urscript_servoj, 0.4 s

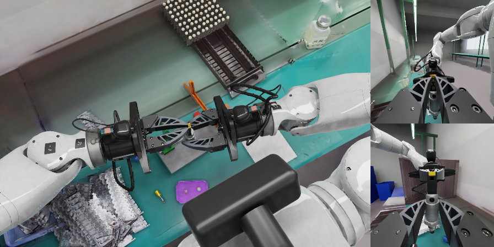R joints -11 -9 -40 -125 53 -37 16, 264 -46 302, 26 96 0, 96 -26 -1, 24. L joints -3 -37 36 -109 -77 -33 -45, 268 -36 362, -26 -97 -1, -97 26 -3, 15. Camera 37 84 1071, 31 -17 -93, -48 -88 0
servoj([-0.1997, -0.1599, -0.7005, -2.1766, 0.9217, -0.6536, 0.2738]) # right
rq_move(188) # right
servoj([-0.0453, -0.6416, 0.6199, -1.9066, -1.3448, -0.5835, -0.7936]) # left
rq_move(213) # left

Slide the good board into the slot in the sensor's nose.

rq_move(255) # right
servoj([-0.0268, -0.6516, 0.6258, -1.8901, -1.3333, -0.6013, -0.7907]) # left
rq_move(255) # left
